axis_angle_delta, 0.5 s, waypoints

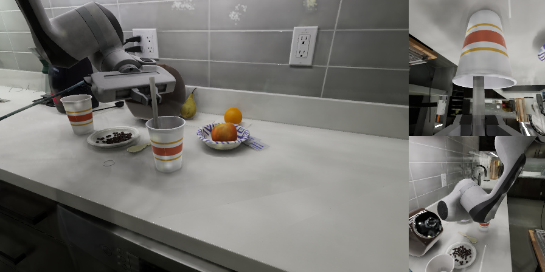R 465 -26 161, -34 -87 -36, 94 -35 -4, 11. Camera 52 -349 296, 83 38 -41, 42 -91 0

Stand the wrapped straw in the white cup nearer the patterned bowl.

position: 0.8 0.0 -0.9; rotation: -0.49 -0.82 0.31 2.0; gripper: 1.0
